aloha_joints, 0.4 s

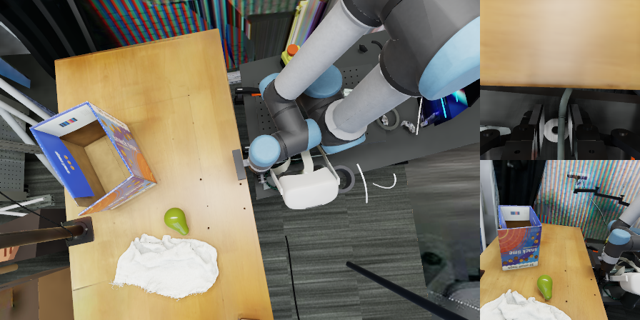R joints -161 -92 159 -158 -90 11, 183 204 -58, 0 1 -100, 14 -99 -1, 18. Camera 254 340 899, -1 -17 -98, -100 8 0
[-2.818, -1.600, 2.779, -2.757, -1.568, 0.187, 0.22]

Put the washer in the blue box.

[-2.800, -1.583, 2.771, -2.767, -1.569, 0.277, 0.19]
